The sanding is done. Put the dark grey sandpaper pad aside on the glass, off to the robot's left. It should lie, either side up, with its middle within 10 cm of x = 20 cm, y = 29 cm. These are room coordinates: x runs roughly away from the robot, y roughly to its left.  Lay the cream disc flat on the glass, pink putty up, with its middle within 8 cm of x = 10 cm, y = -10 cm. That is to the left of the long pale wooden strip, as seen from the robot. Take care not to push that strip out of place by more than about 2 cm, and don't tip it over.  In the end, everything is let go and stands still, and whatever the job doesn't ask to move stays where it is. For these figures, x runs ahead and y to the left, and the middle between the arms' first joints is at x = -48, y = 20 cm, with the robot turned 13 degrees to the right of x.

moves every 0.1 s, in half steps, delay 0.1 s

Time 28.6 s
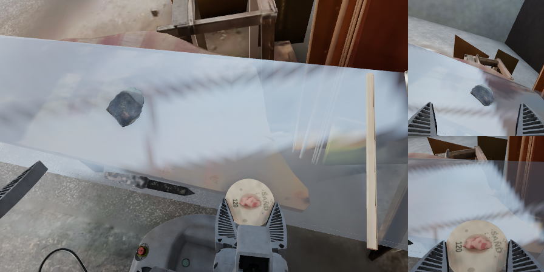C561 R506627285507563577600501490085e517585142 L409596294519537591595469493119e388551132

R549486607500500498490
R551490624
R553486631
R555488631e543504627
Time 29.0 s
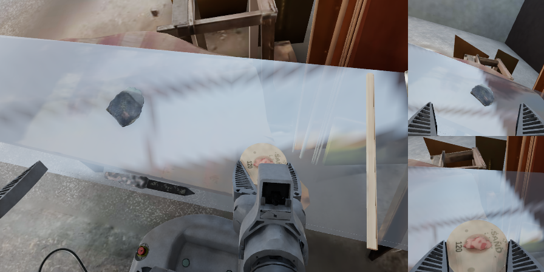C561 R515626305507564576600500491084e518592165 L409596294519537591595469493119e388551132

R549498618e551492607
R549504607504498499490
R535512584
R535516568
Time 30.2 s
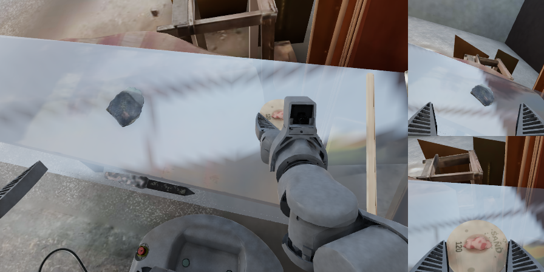C561 R527633333506564577600500492084e528590189 L409596294519537591595469493119e388551132

R501496504
R501496504
R501498504
R503498503
R503496503
R501496504
R501498504
R501498504
R501496504
R503496503
R503498503
R501498504
R501496504
R501496504
R503496503
R503498503
R501498504
R501496504
R501496504
R503498503
R503498503
R501496504500500500537
R501496504500500500537
R503488503500500498524
R502482501
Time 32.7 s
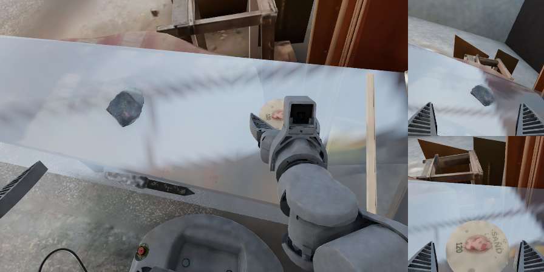C561 R527633333506564577600500492117e528590189 L409596294519537591595469493119e388551132

R501460496
R502444489
R498438474
R494438460
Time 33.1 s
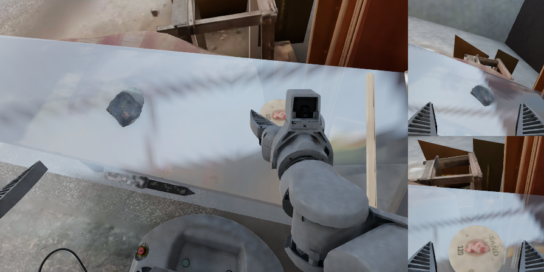C561 R527623330507564577600499492119e528590190 L409596294519537591595469493119e388551132

R493456454e514500480
R494470458e523498476
R510480473
R506486482
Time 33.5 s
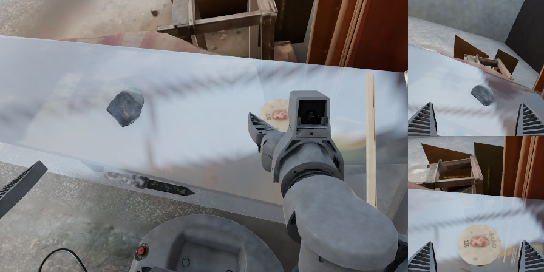C561 R525616323506564577600500492119e529590188 L409596294519537591595469493119e388551132

R502496489
R501498496e513496493
Re513496495
R505498503
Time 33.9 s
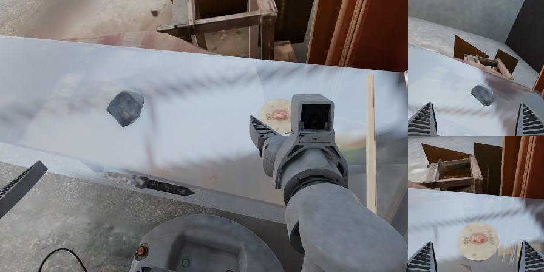C561 R525615321507564577600500492119e529590186 L409596294519537591595469493119e388551132

hold
hold
R499498502
R499498502
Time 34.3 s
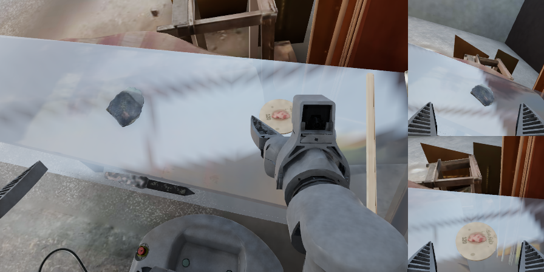C561 R526615321507564576600499492119e530590186 L409596294519537591595469493119e388551132

hold
hold
hold
hold
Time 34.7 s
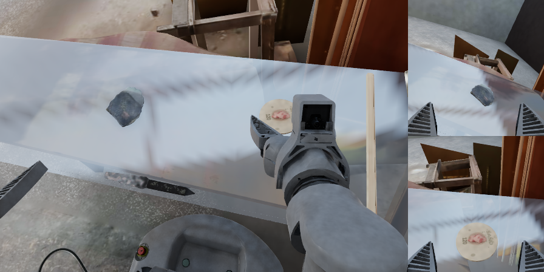C561 R526615321507564577600499492119e530590186 L409596294519537591595469493119e388551132

hold
hold
hold
hold
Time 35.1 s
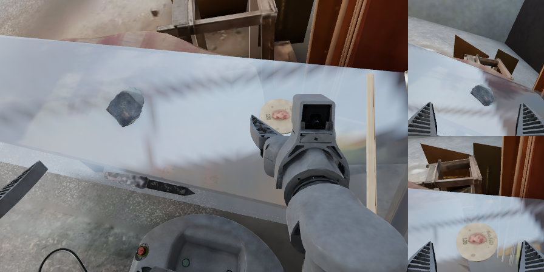C561 R526615321507564577600500492119e530590186 L409596294519537591595469493119e388551132

hold
hold
hold
hold
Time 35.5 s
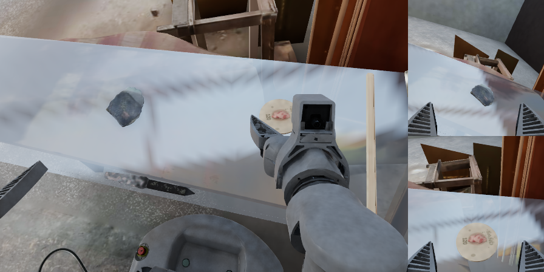C561 R526615321507564577600500492119e530590186 L409596294519537591595469493119e388551132

done
